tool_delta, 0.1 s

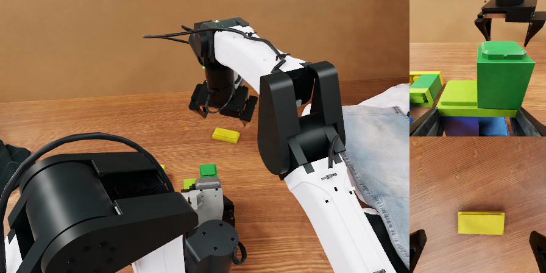R 33 482 606, 9 95 28, 94 2 -35, 93. L -23 493 389, -9 8 99, 100 1 9, 61. Camera 543, -2 66 75, 100 3 0

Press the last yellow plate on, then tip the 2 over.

R498501502500499500501 L500500500500500500490
